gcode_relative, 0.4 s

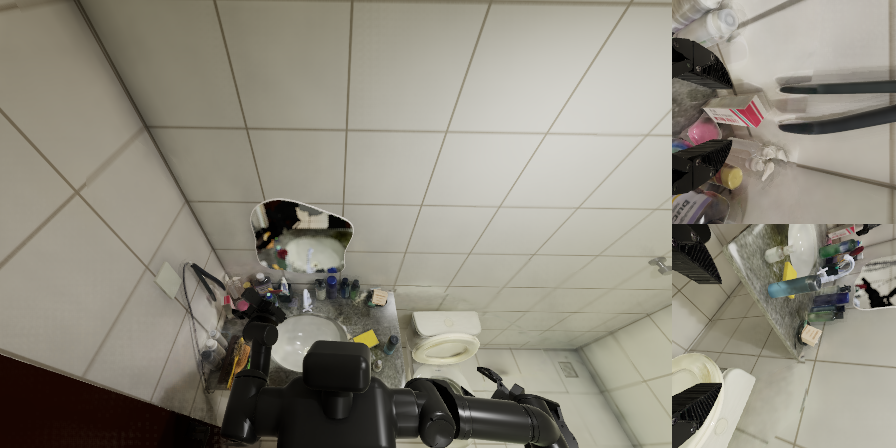R 173 -529 123, 70 56 -44, 62 -78 0, 105. L 433 435 195, 37 79 -49, 91 -42 0, 60. Camera -99 9 1309, 68 0 -73, 1 -100 1

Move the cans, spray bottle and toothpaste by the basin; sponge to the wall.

T2 G91 G1 X7.5 Y14.1 Z-2.6 A0.0 B0.2 C1.8 S59.8
